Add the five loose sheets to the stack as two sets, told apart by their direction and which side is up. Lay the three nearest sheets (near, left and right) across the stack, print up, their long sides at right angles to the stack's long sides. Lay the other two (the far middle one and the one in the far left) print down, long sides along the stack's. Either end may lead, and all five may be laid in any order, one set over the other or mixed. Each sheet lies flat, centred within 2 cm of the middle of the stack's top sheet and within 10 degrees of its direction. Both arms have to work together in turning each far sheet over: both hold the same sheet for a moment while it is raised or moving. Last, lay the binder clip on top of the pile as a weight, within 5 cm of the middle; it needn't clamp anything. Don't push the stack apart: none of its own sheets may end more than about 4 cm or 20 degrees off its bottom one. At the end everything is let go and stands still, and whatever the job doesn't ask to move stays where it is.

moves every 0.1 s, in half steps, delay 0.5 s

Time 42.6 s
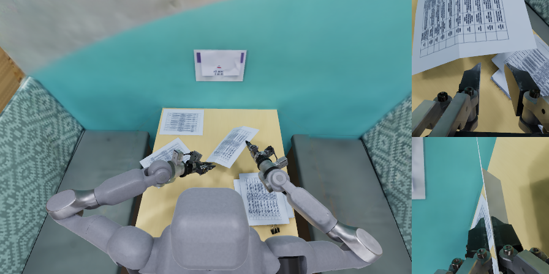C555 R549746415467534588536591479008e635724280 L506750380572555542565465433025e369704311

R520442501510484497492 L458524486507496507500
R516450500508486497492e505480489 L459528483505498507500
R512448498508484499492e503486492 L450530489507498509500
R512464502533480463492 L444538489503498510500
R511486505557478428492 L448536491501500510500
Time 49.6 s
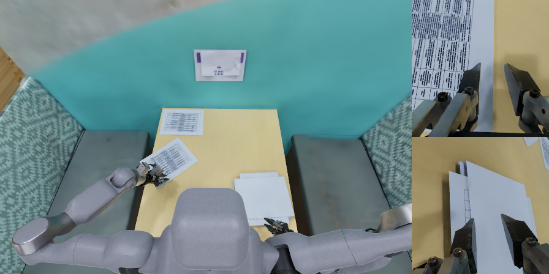C555 R566777319445559559493426567030e627644281 L446786380549578539563499423025e361695283

R499498504
R501498504
hold
hold
hold
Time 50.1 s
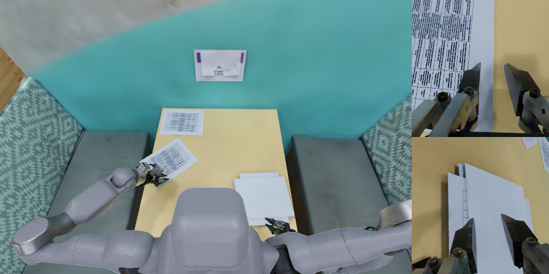C555 R567775319444559559492426566030e625641282 L446786381549578539563499423025e361696284

L500516500
L500532500
L500542500
L498544500500502500500
L498538500
L498530500
L498514502500500498474
L498508498500500500474
L499508494498500500483
L497506494498500500492
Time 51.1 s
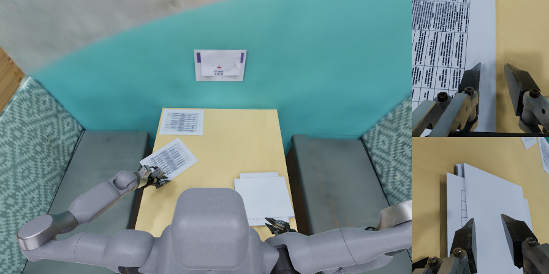C555 R567775319444559559492426566030e625641282 L446795380550578539562499422025e362697286

L497506494498500500492
L497506496498500500492
L499484496
L497464496
L500448500
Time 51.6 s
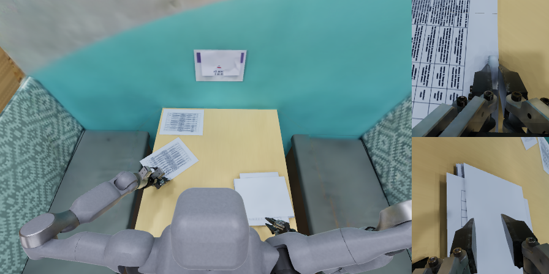C555 R567775319444559559492426566030e625641282 L446796381550577539562499422009e362698287

L505436509
L505456509
L505476509
L505490505
L505490505
L503490506
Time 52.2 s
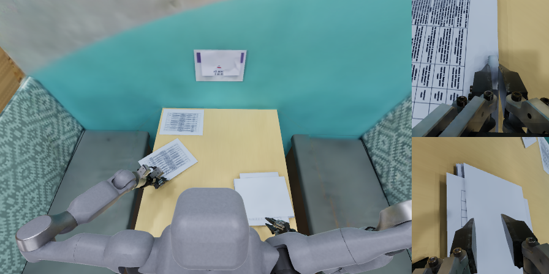C555 R567775319444559559492426566030e625641282 L445790379549579537563498422009e361696285

L503490508
L503490506
L503494504
hold
hold
hold
